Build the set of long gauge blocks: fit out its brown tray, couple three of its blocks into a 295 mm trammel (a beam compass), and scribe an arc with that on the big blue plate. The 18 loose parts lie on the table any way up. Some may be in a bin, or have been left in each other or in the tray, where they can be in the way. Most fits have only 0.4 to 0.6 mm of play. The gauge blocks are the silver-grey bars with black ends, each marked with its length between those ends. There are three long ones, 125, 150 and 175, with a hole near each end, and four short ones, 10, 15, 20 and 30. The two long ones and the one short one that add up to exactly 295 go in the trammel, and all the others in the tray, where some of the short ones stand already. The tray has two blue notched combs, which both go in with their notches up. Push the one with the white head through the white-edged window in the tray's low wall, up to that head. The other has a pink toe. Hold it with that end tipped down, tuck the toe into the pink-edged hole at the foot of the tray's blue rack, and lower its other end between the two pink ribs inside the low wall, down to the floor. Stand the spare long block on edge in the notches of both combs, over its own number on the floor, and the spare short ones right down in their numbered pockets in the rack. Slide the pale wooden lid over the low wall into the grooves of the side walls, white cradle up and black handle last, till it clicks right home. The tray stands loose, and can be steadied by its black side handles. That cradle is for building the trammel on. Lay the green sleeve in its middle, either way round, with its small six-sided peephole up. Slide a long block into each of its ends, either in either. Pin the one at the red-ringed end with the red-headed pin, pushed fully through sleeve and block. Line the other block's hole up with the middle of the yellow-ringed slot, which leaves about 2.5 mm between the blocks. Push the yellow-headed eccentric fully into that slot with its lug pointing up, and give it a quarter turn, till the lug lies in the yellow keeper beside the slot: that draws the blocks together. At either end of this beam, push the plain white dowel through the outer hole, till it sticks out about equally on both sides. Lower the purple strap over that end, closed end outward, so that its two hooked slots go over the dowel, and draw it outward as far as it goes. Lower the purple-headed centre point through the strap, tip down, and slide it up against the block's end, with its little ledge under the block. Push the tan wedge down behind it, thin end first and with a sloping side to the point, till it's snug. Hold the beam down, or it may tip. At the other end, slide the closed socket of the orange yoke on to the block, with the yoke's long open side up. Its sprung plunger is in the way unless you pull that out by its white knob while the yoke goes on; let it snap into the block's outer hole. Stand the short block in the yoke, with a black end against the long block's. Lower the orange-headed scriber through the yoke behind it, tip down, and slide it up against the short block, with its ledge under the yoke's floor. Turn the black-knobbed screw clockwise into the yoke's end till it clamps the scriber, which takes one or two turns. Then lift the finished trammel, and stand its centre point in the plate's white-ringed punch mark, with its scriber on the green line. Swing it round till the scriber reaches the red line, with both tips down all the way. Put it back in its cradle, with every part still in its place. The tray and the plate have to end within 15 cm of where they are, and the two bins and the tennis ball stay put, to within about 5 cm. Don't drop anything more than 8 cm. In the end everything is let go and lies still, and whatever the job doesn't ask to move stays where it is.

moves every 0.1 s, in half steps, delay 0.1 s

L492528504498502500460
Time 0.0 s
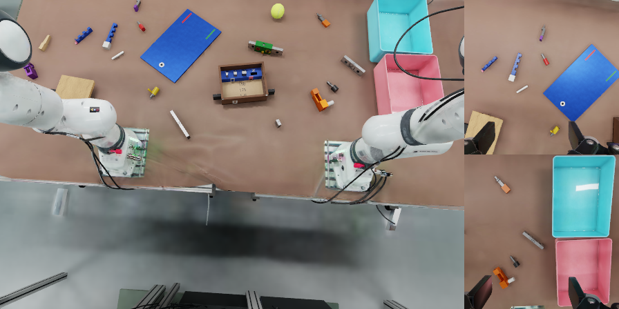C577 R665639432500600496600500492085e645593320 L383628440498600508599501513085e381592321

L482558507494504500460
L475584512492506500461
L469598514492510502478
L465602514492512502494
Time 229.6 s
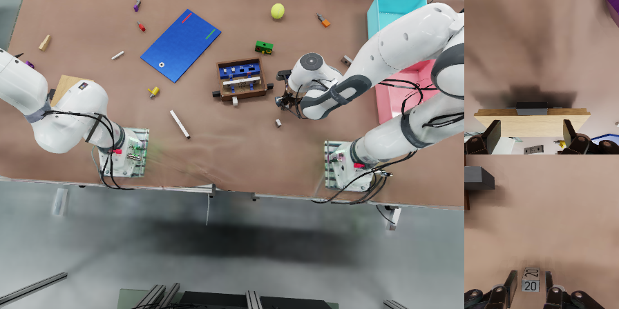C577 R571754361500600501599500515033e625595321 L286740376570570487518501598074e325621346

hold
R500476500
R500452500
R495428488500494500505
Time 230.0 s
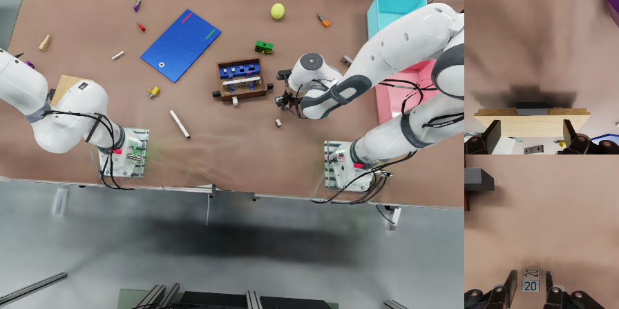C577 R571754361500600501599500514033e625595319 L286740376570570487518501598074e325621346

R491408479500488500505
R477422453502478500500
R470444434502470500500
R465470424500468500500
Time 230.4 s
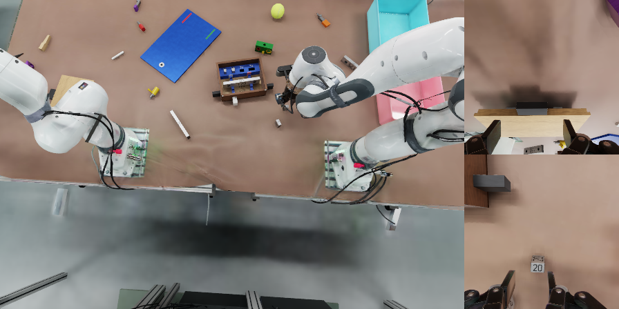C577 R568743359500600501598499519039e629592306 L286740376570570487518501598074e325621346

R476490439496476502500
R479498449494480502500
R482500459494482502500
R480498461494482502500
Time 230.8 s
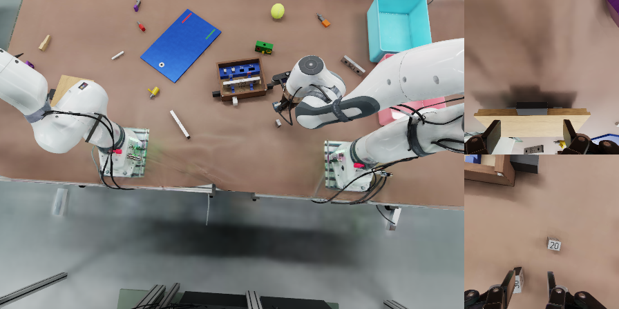C577 R565740350501600503595498530039e631592298 L286740376570570487518501598074e325621346

R478498463494484502500
R480496465494486502500
R482496469494488502500
R484494471494488502500
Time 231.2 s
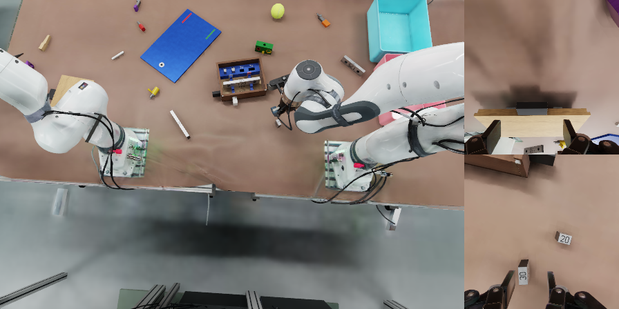C577 R563740346500600503593499537039e631592297 L286740376570570487518501598074e325621346

R484494473494488502500
R484494473494490502500
R487496477494492502500
R489496481494494500500
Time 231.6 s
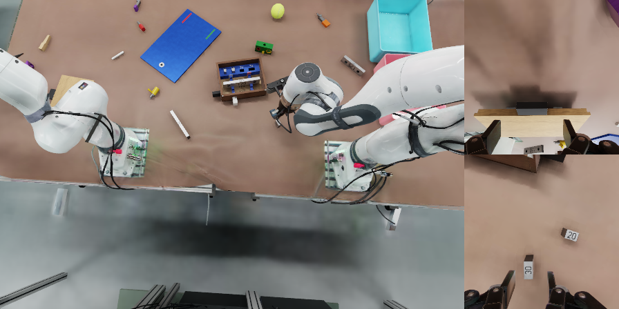C577 R562740344500600503591499540039e631592296 L286740376570570487518501598074e325621346

R491498485494494500500
R491498488494496502500
R489498491496496502500
R489498491496496502500
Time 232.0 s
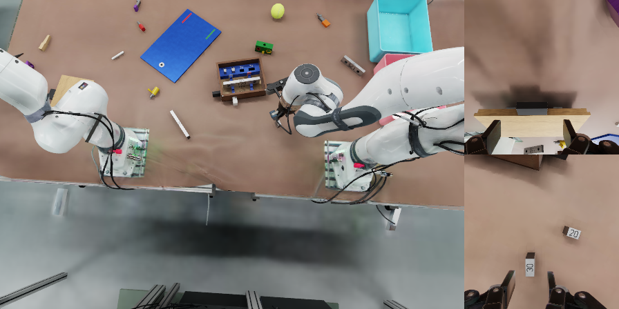C577 R561740343501600502591498541039e632592295 L286740376570570487518501598074e325621346

R492496492
R492496496
R494496500
R496498502
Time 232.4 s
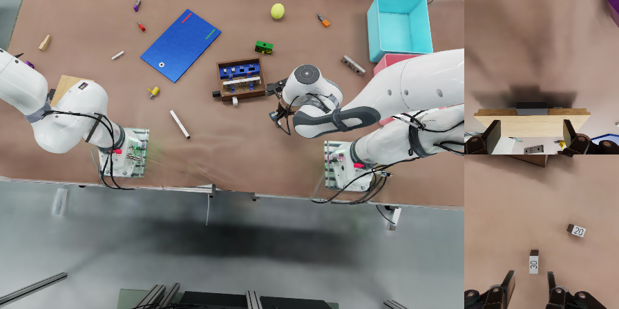C577 R561739341500600501590500543039e632592295 L286740376570570487518501598074e325621346

R498500502
R498500504
hold
hold
